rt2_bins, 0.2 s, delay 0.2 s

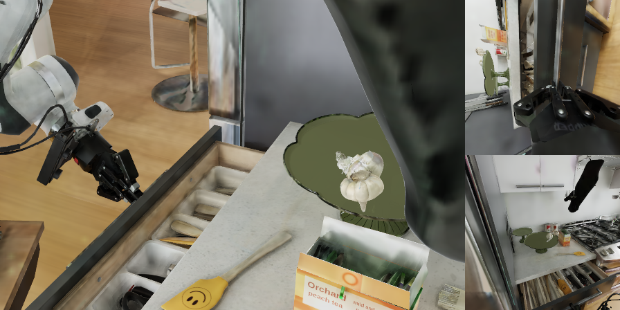R 354 270 -83, 71 -51 -49, -45 21 -87, 14. Camera 544 -652 585, -1 85 -52, 100 1 0

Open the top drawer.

0 124 130 128 128 128 128 255
